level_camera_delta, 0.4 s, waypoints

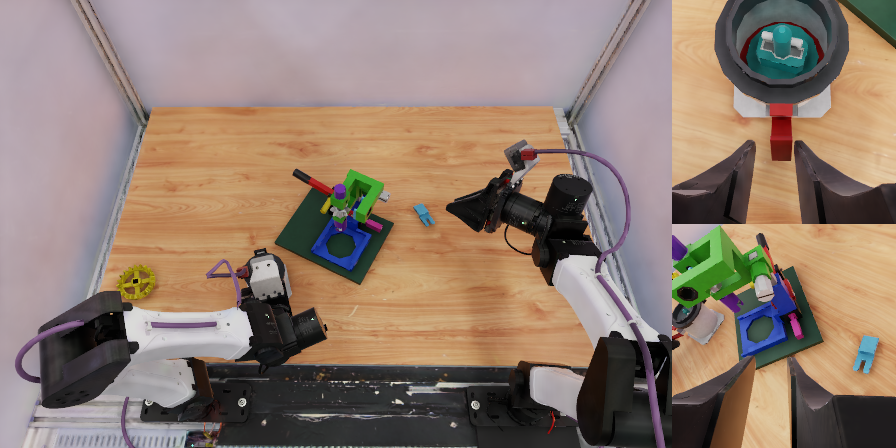R 212 739 491, -77 18 62, 63 40 67, 26. L -151 898 353, -22 56 80, 97 2 25, 30. Camera 954, -2 86 52, 100 2 0

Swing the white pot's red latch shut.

R500500500500500500501 L503500501500500499496
